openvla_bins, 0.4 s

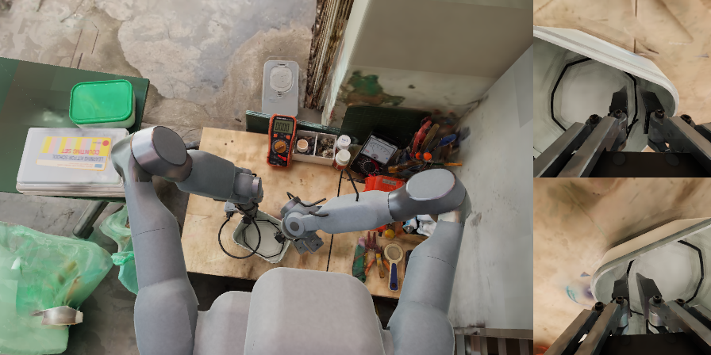R 47 191 1387, -17 27 95, -75 58 -31, 12. L -40 144 1406, 12 42 90, 14 -90 40, 12. Camera 1408, 1 -33 -94

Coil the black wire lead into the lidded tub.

131 135 127 115 161 162 48 121 127 127 139 93 95 49
